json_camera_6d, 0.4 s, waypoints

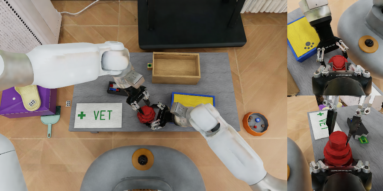R 14 89 924, -68 3 73, 31 -89 32, 78. L 9 60 843, 36 60 72, -65 71 -27, 36. Camera 1198, 0 -34 -94
{"right": {"position": [0.014, 0.089, 0.924], "rotation": [-0.667, -0.447, -0.597, 0.310, -0.894, 0.323], "gripper": 0.078}, "left": {"position": [0.009, 0.060, 0.843], "rotation": [0.669, 0.375, -0.642, -0.653, 0.709, -0.266], "gripper": 0.036}}

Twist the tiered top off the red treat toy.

{"right": {"position": [0.016, 0.089, 0.925], "rotation": [-0.668, -0.449, -0.593, 0.313, -0.893, 0.323], "gripper": 0.037}, "left": {"position": [0.010, 0.053, 0.830], "rotation": [0.671, 0.374, -0.640, -0.648, 0.715, -0.262], "gripper": 0.000}}
